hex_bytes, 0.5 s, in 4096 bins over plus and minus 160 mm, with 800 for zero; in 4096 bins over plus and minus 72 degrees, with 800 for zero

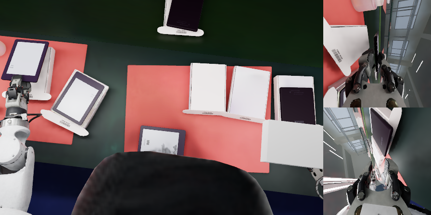R 459 915 47, -31 35 88, 1 93 -37, 34. L -449 872 250, -16 27 95, 3 -96 28, 9. Camera 1004, 0 98 18, 100 0 0

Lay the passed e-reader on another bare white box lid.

8378447FC7FF81480EB7F8827F28478218507F4FFF
